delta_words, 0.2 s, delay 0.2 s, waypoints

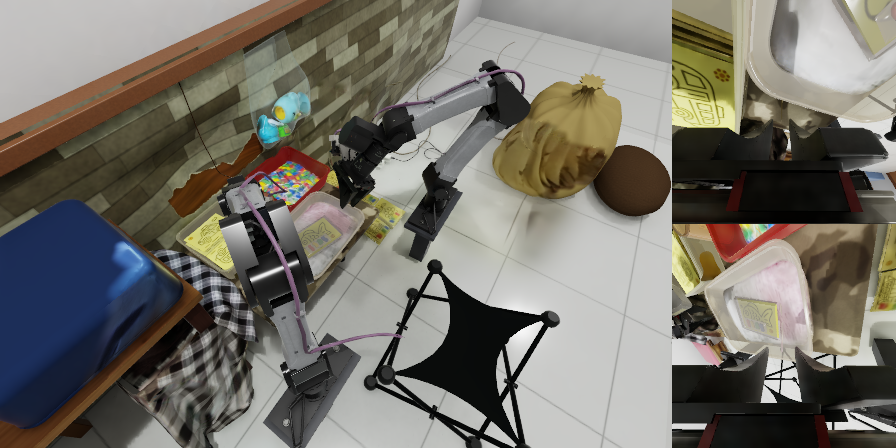R 28 677 597, -53 84 -9, 67 49 56, 41. L -196 718 406, 1 100 3, 97 0 -23, 25. Camera 1032, -1 79 61, 100 1 0

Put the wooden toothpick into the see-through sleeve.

R left 6 down 13 near 1 ccw 1 close 1 L right 1 down 15 away 6 tipaway 0 close 1
